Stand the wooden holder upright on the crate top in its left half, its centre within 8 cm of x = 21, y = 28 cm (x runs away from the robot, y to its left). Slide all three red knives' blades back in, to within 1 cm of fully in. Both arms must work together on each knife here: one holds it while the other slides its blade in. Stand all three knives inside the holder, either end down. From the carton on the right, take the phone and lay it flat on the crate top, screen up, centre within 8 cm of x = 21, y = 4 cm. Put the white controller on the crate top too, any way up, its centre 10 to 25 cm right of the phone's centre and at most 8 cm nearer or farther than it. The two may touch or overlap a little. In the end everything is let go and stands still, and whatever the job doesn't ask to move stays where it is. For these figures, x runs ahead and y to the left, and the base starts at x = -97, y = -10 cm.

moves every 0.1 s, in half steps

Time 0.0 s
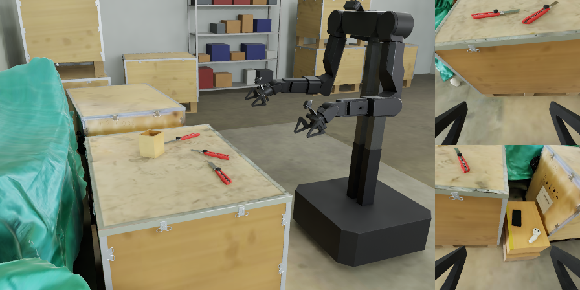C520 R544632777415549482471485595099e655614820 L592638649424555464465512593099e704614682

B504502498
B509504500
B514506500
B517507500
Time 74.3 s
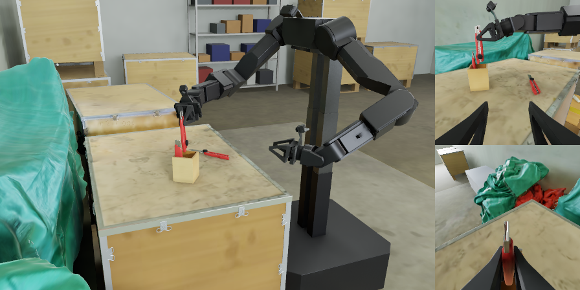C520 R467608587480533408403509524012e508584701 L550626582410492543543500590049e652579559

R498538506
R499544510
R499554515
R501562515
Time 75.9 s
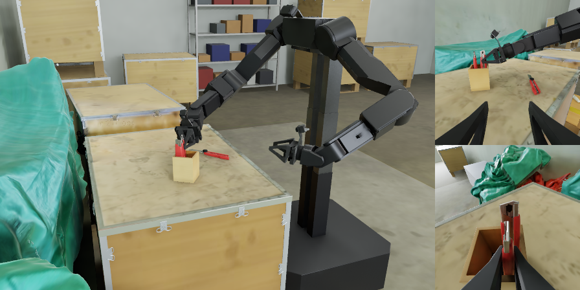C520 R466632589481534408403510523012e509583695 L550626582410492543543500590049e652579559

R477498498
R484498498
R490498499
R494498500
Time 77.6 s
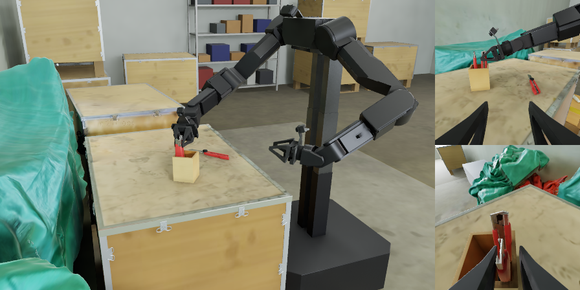C520 R463629590480535408403507524025e508581696 L550626582410492543543500590049e652579559

R512490543
R520484552
R520474552
R527466550492498497500
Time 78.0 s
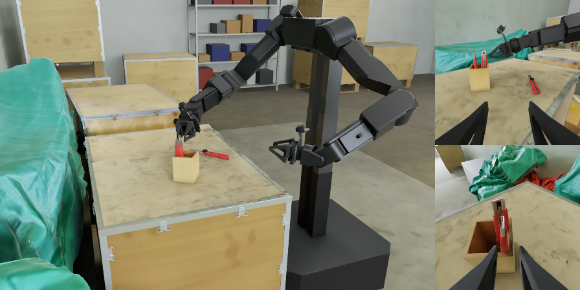C520 R465626600480536409403508524025e508586709 L550626582410492543543500590049e652579559

R531468551493500495500
R537482558494502492515
R545488558493502489515
R549494560491502488509
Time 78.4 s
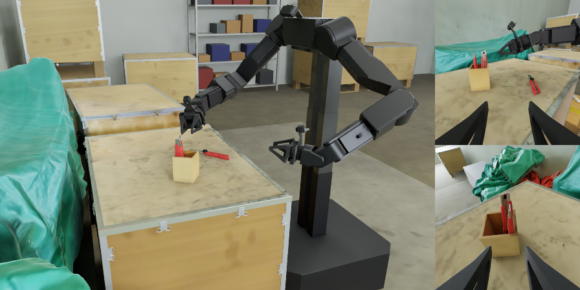C520 R470622610480535408404514526039e512592724 L550626582410492543543500590049e652579559

R549492560492502487500
R548494562492504487500
R546492561491504488500
R548494562492502487500
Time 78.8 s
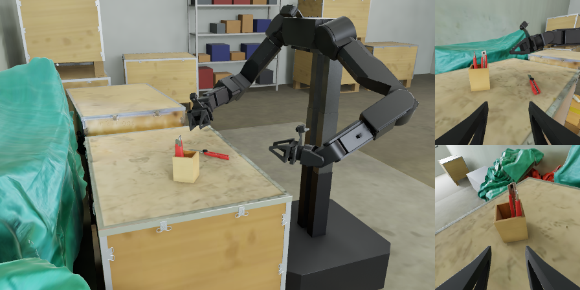C520 R478622622481532407407524528040e518596737 L550626582410492543543500590049e652579559

R548494562495502485500
R544492562494504487500
R546492563494504487500
R547494564494504487500 L494506506499500497500
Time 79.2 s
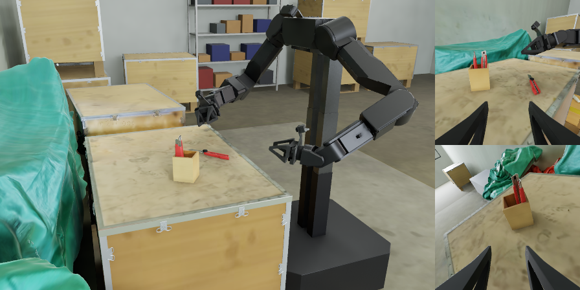C520 R486621633481531407411534530040e526599749 L550627582410492543543500590049e652579559

R547494564494504487500 L489508513498500495500
R546494563494504487500 L474508531495500490500
R546494563494504487500 L462508548494500487500
R546494563494504487500 L454504564496502488500
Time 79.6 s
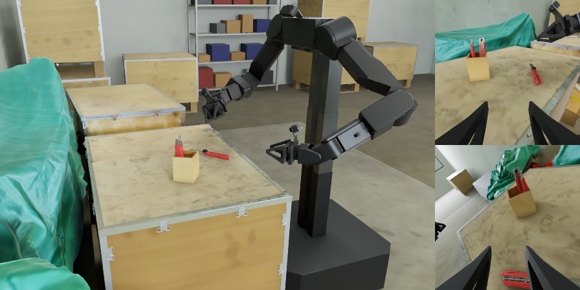C520 R494620645481530407415543531040e533598761 L547631586409507542542500591049e652581560

R546494563496504488500 L450504569498502489500
R546494563496504486500 L445500565495502490500
R546492563494504487500 L447502566496504488500
R545494565494504487500 L446502568496504488500
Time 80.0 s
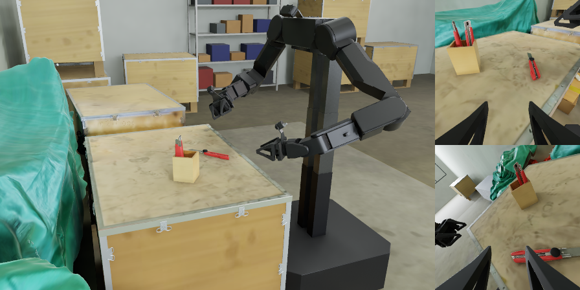C520 R501619657480529406421552532040e541595772 L539635596411522541542500591049e648587563

R545496565495504485500 L445500565496502488500
R546494563496502488500 L446500568496502488500
R546492563496502488500 L446500568496504488500
R542494560496504488500 L446500568493504489500
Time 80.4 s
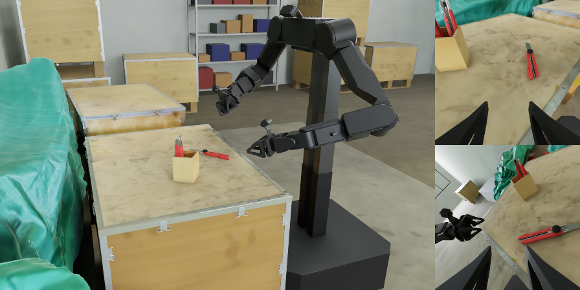C520 R509618668480527406427560533040e548589783 L531639606415536539542499591049e641595567

R541496557498504489500 L445500565493502489500
R534496542497502490500 L446502568494504487500
R525494530498500495500 L445502570494504487500
R514496515 L443500565494502487500
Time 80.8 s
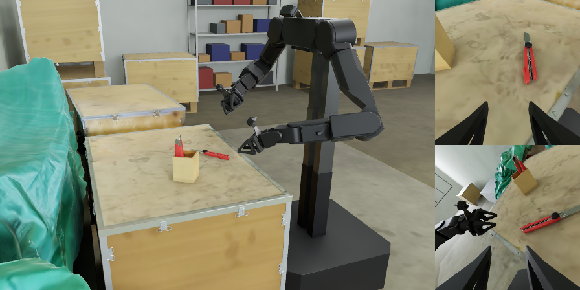C520 R514618676480527406430564533040e552584789 L522642616422550536542499591049e632603572

R510498508 L444500567494504487500
R505498504 L444502567492504487500
R505498504 L444504563492502487500
R505498504 L446508562494502487500
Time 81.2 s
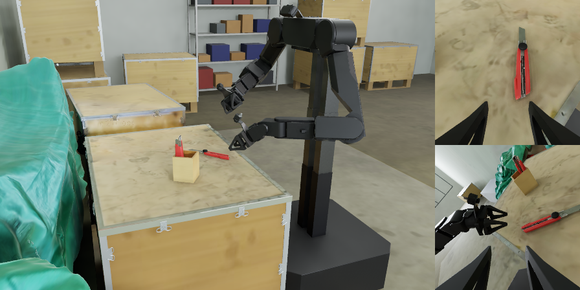C520 R514618676480527406430564533040e553584790 L514644626429562533542500591049e620609579

R505500504 L450510557494504487500
L463506540494502492500
L466506530496502494500e458516530
L473514529496502492500
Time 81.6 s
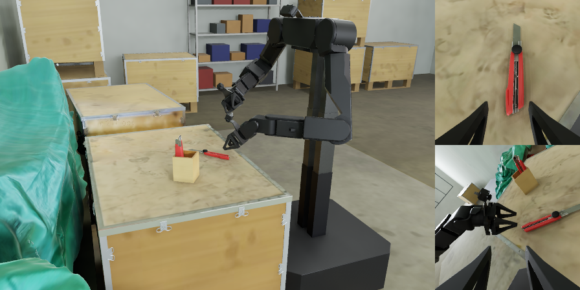C520 R514617676480527406431564533040e553583790 L509647633435569532543499590049e612612584

L471514528498500495500
L475502517
L483506511
L486510510
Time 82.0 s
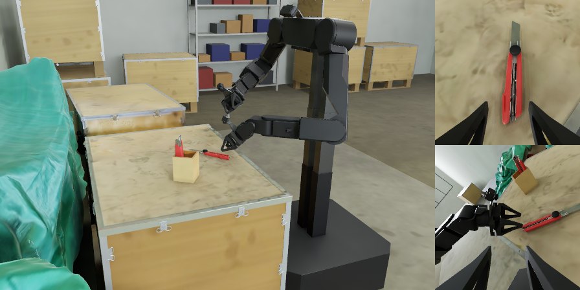C520 R514617676480527406431564533040e553583790 L507649635436570531542499591049e609614587

L487514512498502499500
L486512514
L485504512
L487504508
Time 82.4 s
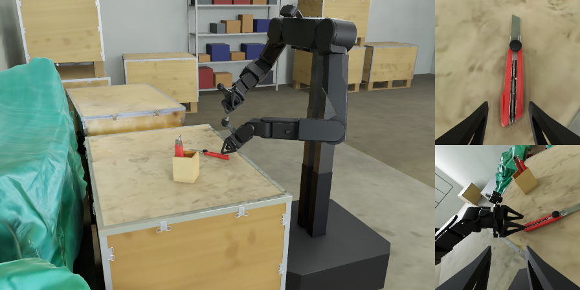C520 R514617676480527406431564533040e553583790 L507652635437571530542499591049e609614588

L486506510
L488504511
L488500511
L488494511
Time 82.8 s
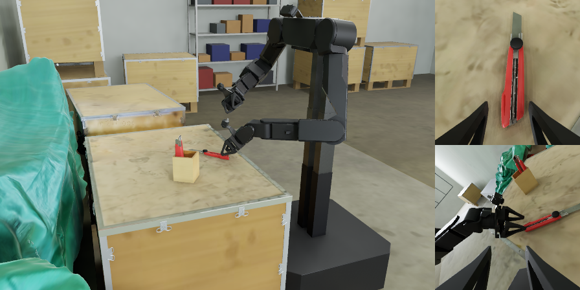C520 R514617676480527406431564533040e553583790 L507654635437571530542499591049e608614588

L488494511
L488494511
L488494511
L488494509
L494498504
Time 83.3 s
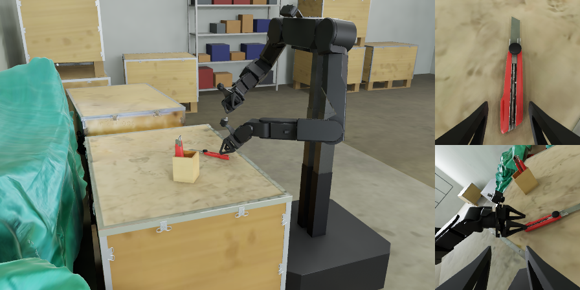C520 R514617676480527406431564533040e553583790 L506653636436571531543499590049e607614588

hold
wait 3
L500508500
L501512503
L505524504
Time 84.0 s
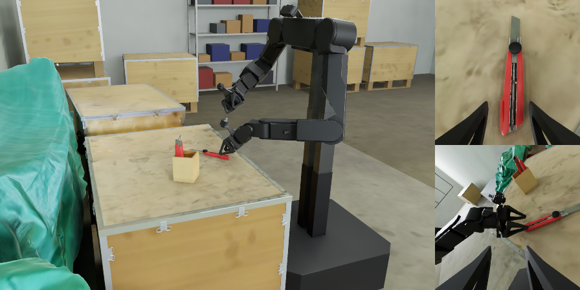C520 R514617676480527406431564533040e553583790 L505654636436570530543500590049e607614589

L507528505
L509534505
L509534503
L509526503
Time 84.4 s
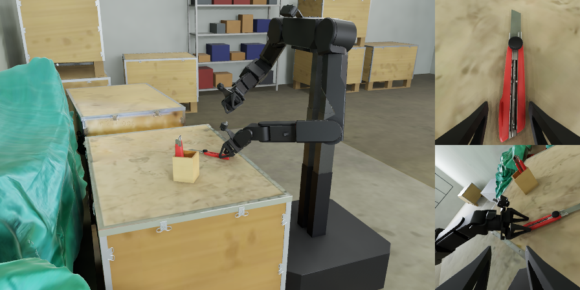C520 R514617676480527406431564533040e553583790 L505658637435570530543500590049e606614589

L509522503
L508514503
L507510505
L507506505
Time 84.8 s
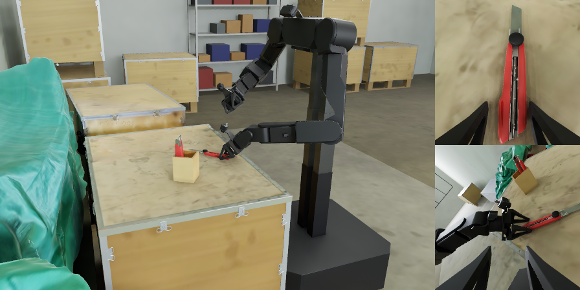C520 R514617676480527406431564533040e553583790 L505659637436570530543500590049e606614589

L507506505
L507506505501502498466
L505506504501502498466
L504504501500500500478
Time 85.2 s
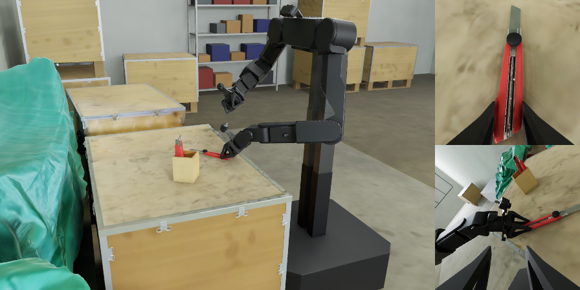C520 R514617676480527406431564533040e553583790 L505659637436570531544500590031e606615589

L504504501500500500485
L502504501500500500485
L502504501500500500485
L502496501
L503490499
L504474499
L504460499502500505490
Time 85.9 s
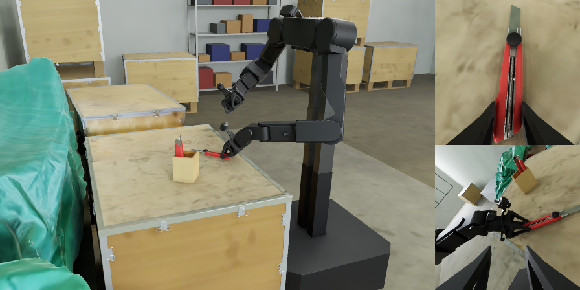C520 R514617676480527406431564533040e553583790 L506657638437571531544500590031e607614589

R496498494500500500505 L508450501509500518490
R493492489500502500505 L518454496511498523490
R488480474 L531466490513496528490
R484466462495500502500 L532466488516496533490
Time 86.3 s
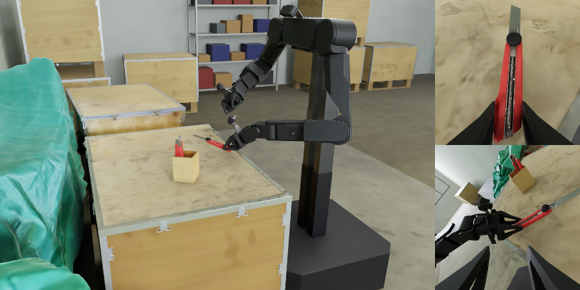C520 R513617675479529406432564535044e552584789 L509649640425555537544500590031e614614588

R477454451490500503500 L534468489516498533490
R476456453493500502500 L532468488515498535490
R476458453494502504500 L532468488515496535490
R479458452494500504500 L534470489516496533490
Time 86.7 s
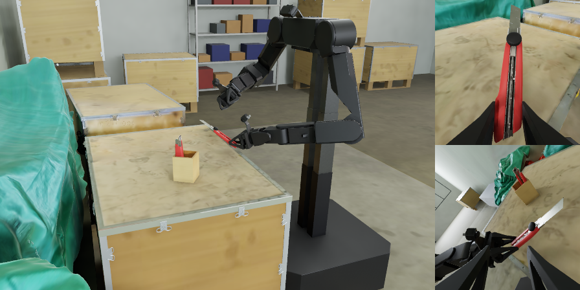C520 R508610668477526406432565535044e549588784 L515643641414529542544499590031e625613588

R483460452495500502500 L534470489515498535490
R481462451495500502500 L530470487513498534490
R488472449495498502500 L529478485513496530490
R491484448 L530482487513496528490
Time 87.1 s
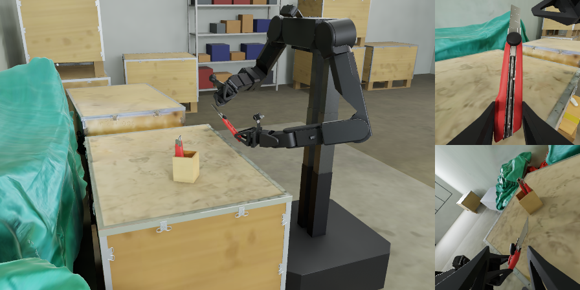C520 R504604660475524406432565534044e545593777 L521634642410500544544500590031e631612588

R493500447 L524494485508496520490
R493512449 L514500484504496512490
R491516465 L505500485502498507490
R490524473 L501502485
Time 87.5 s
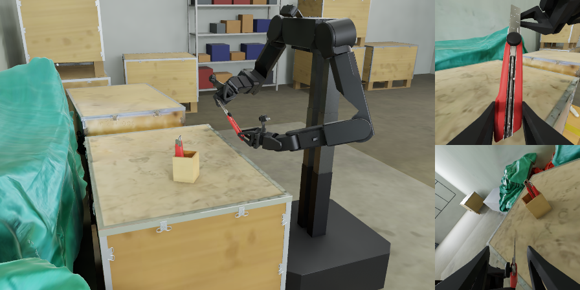C520 R504603653476522405431565532044e542597770 L524633642410491543544499590031e633612589

R492524474 L499502485
R496524471 L499502485
R499522478 L499502485
R499524485 L500502489
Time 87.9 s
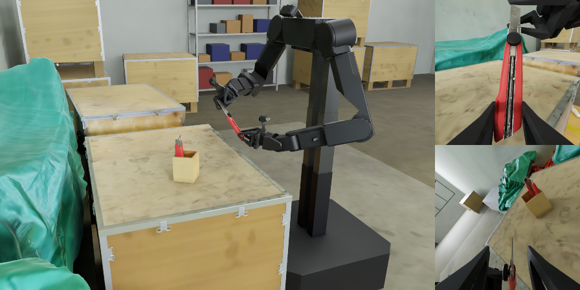C520 R504606649476522405431565532044e542599768 L524633640410491543543500590031e633612589

R500524487 L502502494
R503522486
R504522489
R506524489
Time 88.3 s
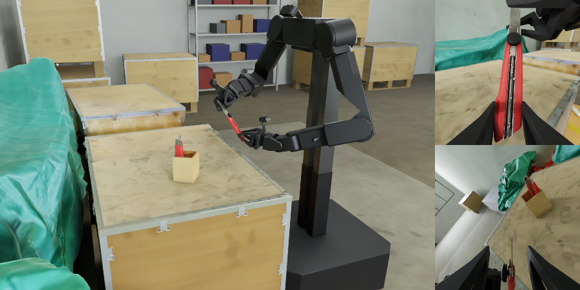C520 R505607648476522405431564532044e542600767 L524634640410491543543500590031e634612589

R503522492
R502520494
R500518494
R502518494
R502518494
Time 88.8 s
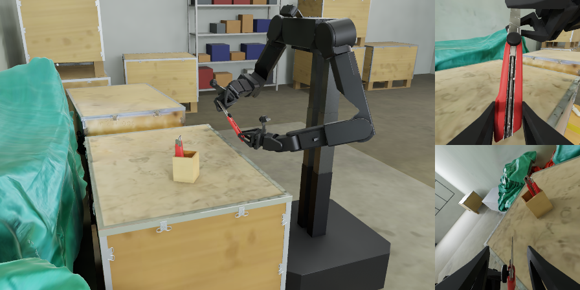C520 R505607648476522405430564532044e542600766 L524634640410491543543500590031e634612589

R502518494
R499514496
R499508497
R500504500
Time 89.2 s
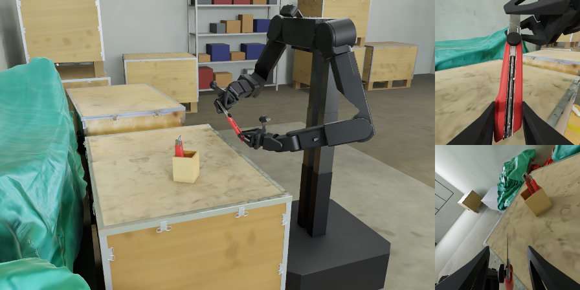C520 R505609647476523406431564533044e542601766 L524634640410491543543500590031e634612589

hold
hold
R502504501498500499482
R502504501498500499482
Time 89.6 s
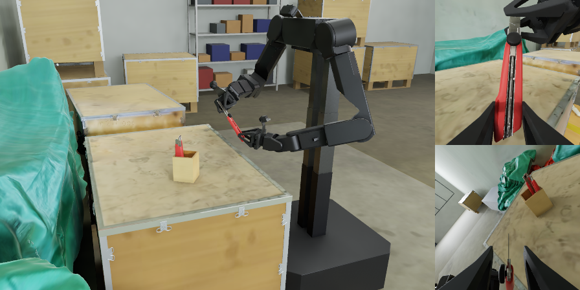C520 R505609647476522405431564533030e542601766 L524634640410491543543500590031e634612589

R502510505500502500491
R504512506
R506512506498502499500
R504512508
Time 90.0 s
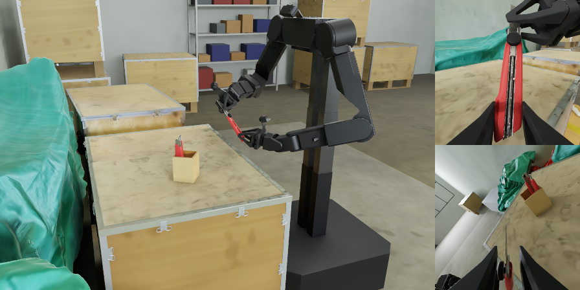C520 R506610648475521405431565532025e543601766 L524634640410491543543500590031e634612589

R504512508499502502500
R502510507
R501506504
R499504504
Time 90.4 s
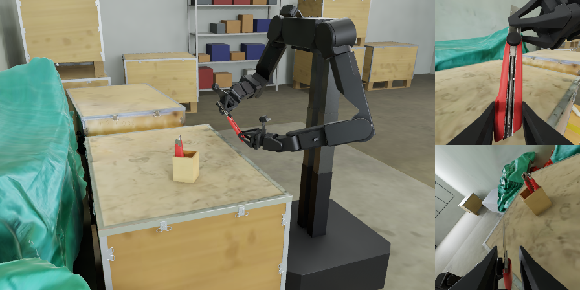C520 R507611648474520406431565533025e545601767 L524634640410491543543500590031e634612589

R502508501
R504512499
R514522496
R520530490
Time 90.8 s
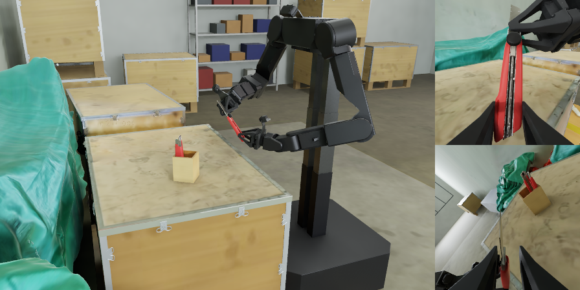C520 R508613648474521406430564533025e545602766 L524634640410491543543500590031e634612589

R527536484
R529538483
R537546479
R542550477
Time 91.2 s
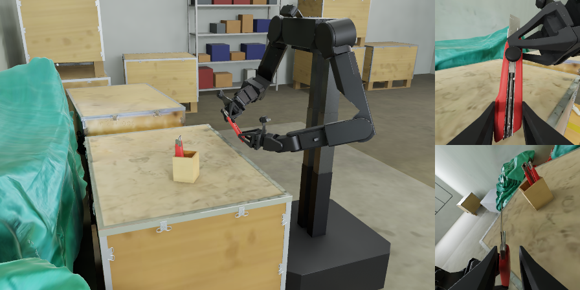C520 R512620644473520406430563534025e548605763 L524634639410491543543500590031e634612588

R545556474499498496492
R545558474499498496492
R542556477
R533552484
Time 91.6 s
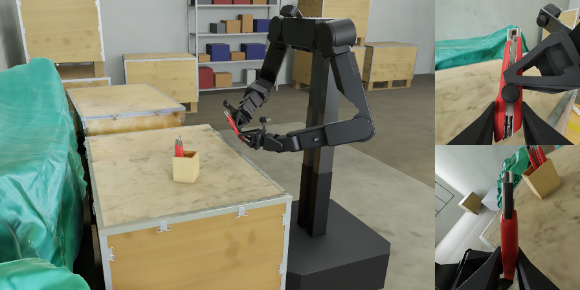C520 R520629640474519405431564532017e552609759 L524634639410491542543500590031e634612588

R522536491
R515526495
R507516498
R506514500
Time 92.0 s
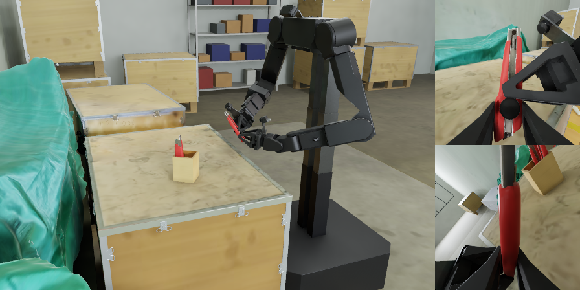C520 R521631639474519405431564532017e553610758 L524634639410492542543500590031e634612588

R499502504501500498505
R493492508501500498505
R482476515
R474462518
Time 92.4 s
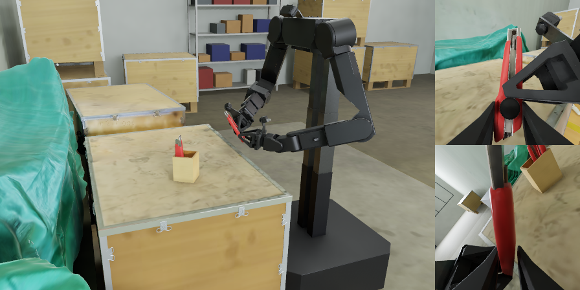C520 R521631640475522406433566533021e553609759 L524634639410491543543500590031e634612588

R469454521
R467450516496500505500
R466452511495500507500 L499504497
R471458509498502506500 L498504499
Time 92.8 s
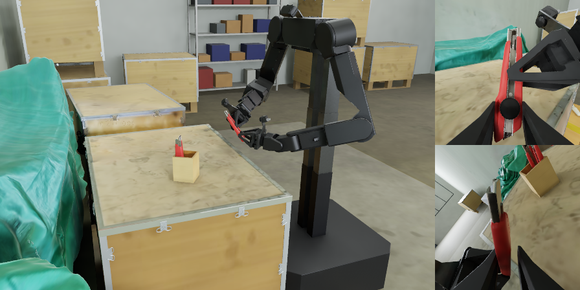C520 R518627642475523406432566533021e551607761 L524634640410491543543500590031e634612588

R476464508 L500504500
R476462508496500505500 L501506498
R478466509496500505500 L500504500
R476466508495502507500 L501504498
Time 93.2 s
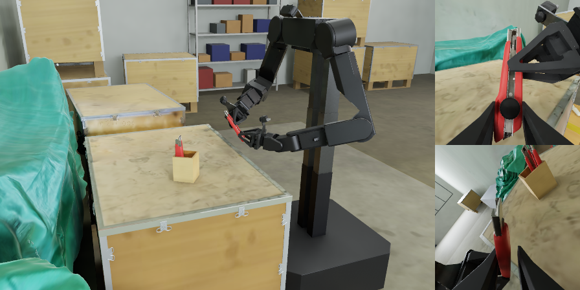C520 R516625643475523406433566534021e550606762 L524634640410491543543500590031e634612588

R478466509496502505500 L500506500
R481468506 L501504498
R482472504496500505500
R486476504496500505500
